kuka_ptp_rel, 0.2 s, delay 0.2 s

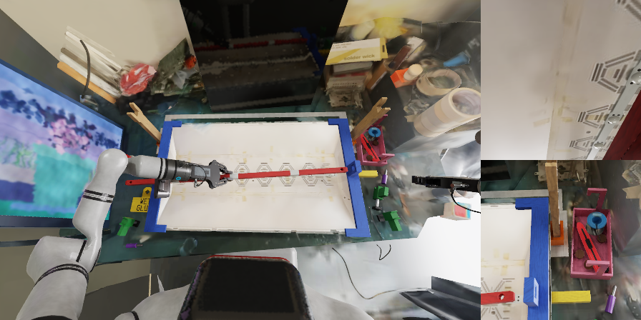R joints -8 46 -67 -110 -89 -86 192, 279 -432 243, 34 0 -94, -1 -100 -1, 31. L joints -22 -97 94 78 89 79 -285, 323 77 119, 7 -79 -61, 100 7 2, 16. Camera 146 -4 750, 35 6 -94, 2 -100 -6

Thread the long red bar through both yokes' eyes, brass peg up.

R: GRIP(31.8)
L: PTP_REL {A1 0.02, A2 0.04, A3 0.00, A4 0.12, A5 -0.02, A6 0.04, A7 -0.10}
L: GRIP(0.0)
